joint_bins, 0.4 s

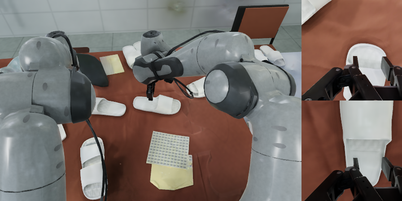R joints -7 45 28 -89 -26 127 -46, 676 -41 77, 0 0 -100, -97 23 0, 42. L joints -7 41 17 -91 -14 130 118, 693 313 84, 1 0 -100, 98 -21 1, 41. Camera -40 21 860, 66 -5 -75, -8 -100 0

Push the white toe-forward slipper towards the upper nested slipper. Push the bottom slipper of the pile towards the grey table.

128 128 128 128 128 128 128 123 130 133 126 135 129 125 131 123
